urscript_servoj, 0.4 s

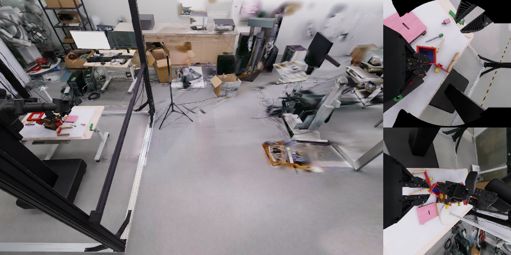R joints -49 -91 89 -120 -40 0 28, 308 -224 200, 18 68 -71, 97 -26 0, 20. L joints -69 11 -105 -75 12 4 -59, 304 -106 102, -39 -30 -87, -61 79 0, 5. Camera -1253 -1711 1713, 67 -1 -74, -2 -100 0
servoj([-0.8505, -1.5940, 1.5482, -2.1015, -0.7046, 0.0023, 0.4938]) # right
rq_move(207) # right
servoj([-1.1969, 0.1937, -1.8334, -1.3145, 0.2083, 0.0713, -1.0357]) # left
rq_move(243) # left

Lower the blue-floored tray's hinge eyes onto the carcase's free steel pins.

rq_move(204) # right
servoj([-1.1915, 0.1946, -1.8288, -1.3026, 0.2084, 0.0554, -1.0380]) # left
rq_move(218) # left
